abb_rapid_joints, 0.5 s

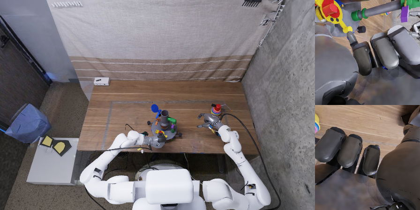R joints -77 -56 19 -130 -10 -20 37, 491 -256 210, 8 45 -89, -96 28 6, 60, tips -56 -130 234, -56 -199 235, -22 -142 136, 2 -144 130, 17 -149 127. L joints 43 53 23 -135 120 -56 30, 411 29 144, 81 -19 -56, -19 -98 6, 25, tips -72 152 214, -69 184 215, -40 150 120, -16 154 117, 1 158 112. Camera -108 40 1402, 54 1 -84, -1 -100 -2
T_ROB_R: MoveAbsJ [-76.7,-55.9,18.7,-129.9,-10.1,-20.2,37.1], vmax, fine, tool0;
T_ROB_R: g_MoveTo 59.7;
T_ROB_R: Set_thumb [-56.5,-129.8,234.4];
T_ROB_R: Set_index [-55.9,-199.3,235.0];
T_ROB_R: Set_middle [-21.8,-142.1,136.1];
T_ROB_R: Set_ring [1.7,-144.1,130.0];
T_ROB_R: Set_little [17.3,-148.7,126.7];
T_ROB_L: MoveAbsJ [42.5,53.4,22.9,-135.3,119.8,-56.2,29.5], vmax, fine, tool0;
T_ROB_L: g_MoveTo 25.4;
T_ROB_L: Set_thumb [-72.3,151.8,213.8];
T_ROB_L: Set_index [-69.3,184.2,214.9];
T_ROB_L: Set_middle [-39.8,149.5,119.6];
T_ROB_L: Set_ring [-15.6,153.7,116.7];
T_ROB_L: Set_little [1.0,157.9,111.7];

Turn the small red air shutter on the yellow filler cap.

T_ROB_R: g_MoveTo 62.0;
T_ROB_R: Set_thumb [-56.4,-130.2,234.4];
T_ROB_R: Set_index [-55.6,-198.7,235.0];
T_ROB_R: Set_ring [1.8,-143.9,130.3];
T_ROB_L: MoveAbsJ [26.5,56.1,33.4,-126.0,127.4,-57.2,51.5], vmax, fine, tool0;
T_ROB_L: g_MoveTo 27.5;
T_ROB_L: Set_index [-68.9,183.4,214.6];
T_ROB_L: Set_little [1.1,157.8,111.9];
